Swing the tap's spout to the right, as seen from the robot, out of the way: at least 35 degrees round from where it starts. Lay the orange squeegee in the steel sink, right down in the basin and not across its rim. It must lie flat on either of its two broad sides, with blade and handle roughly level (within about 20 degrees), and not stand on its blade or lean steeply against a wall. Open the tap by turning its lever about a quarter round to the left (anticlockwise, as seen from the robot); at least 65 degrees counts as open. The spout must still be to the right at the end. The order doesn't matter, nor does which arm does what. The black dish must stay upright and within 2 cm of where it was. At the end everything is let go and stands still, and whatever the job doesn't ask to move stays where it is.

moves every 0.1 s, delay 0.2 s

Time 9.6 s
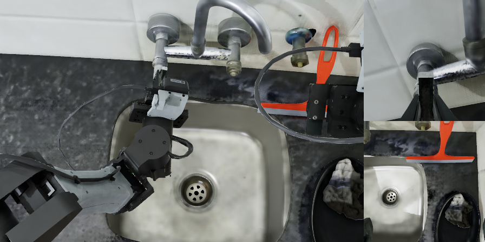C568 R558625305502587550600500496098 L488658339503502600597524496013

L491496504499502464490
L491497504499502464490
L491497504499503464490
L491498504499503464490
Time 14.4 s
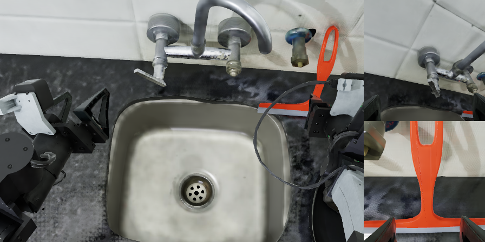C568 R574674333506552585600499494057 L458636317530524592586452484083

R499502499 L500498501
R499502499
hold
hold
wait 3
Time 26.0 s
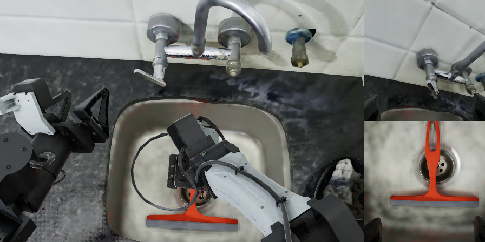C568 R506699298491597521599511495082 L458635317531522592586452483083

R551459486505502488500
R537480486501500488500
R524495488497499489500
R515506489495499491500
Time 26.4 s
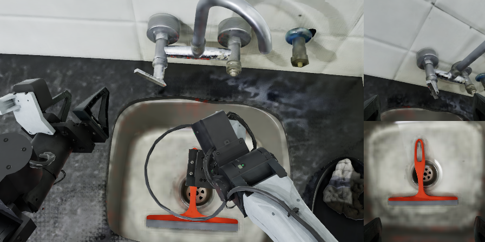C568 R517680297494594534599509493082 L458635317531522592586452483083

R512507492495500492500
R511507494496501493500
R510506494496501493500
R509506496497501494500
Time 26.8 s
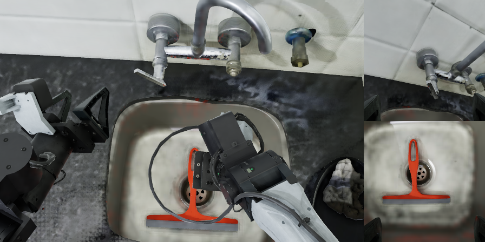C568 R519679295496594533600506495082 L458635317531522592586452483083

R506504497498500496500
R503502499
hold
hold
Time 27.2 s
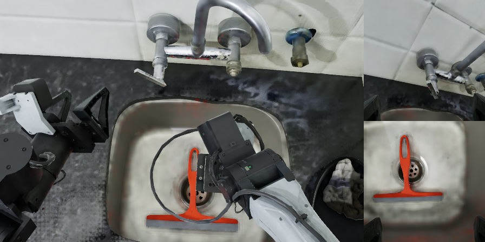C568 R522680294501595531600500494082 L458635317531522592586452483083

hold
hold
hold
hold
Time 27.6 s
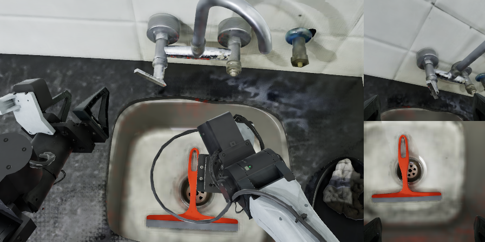C568 R522680294502595531600500494082 L458635317531522592586452483083

hold
hold
hold
hold
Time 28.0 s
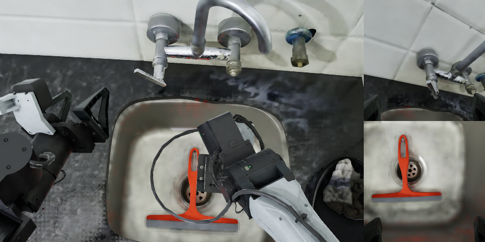C568 R522680294502595531600500494082 L458635317531522592586452483083

hold
hold
hold
hold
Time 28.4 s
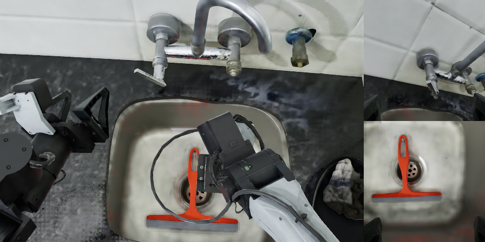C568 R522680294502595531600500494082 L458635317531522592586452483083

done
